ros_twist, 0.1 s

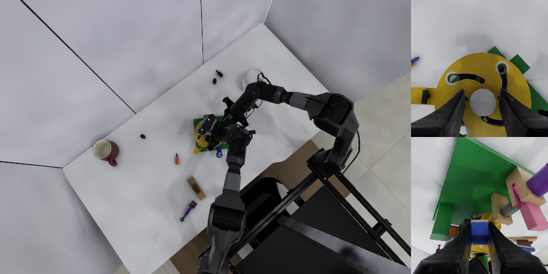R 379 -92 90, 3 50 -86, -100 7 0, 18. L 385 0 114, 47 16 -87, 31 -95 0, 40. Camera 240 140 1022, 15 -12 -98, -63 -78 0

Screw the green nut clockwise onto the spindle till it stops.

right_twist: {linear: {x: 0.003, y: 0.000, z: 0.001}, angular: {x: 0.00, y: 0.00, z: 0.00}}
right_gripper: {position: 0.008}
left_twist: {linear: {x: 0.002, y: -0.004, z: 0.010}, angular: {x: 0.00, y: 0.00, z: 0.00}}
left_gripper: {position: 0.016}
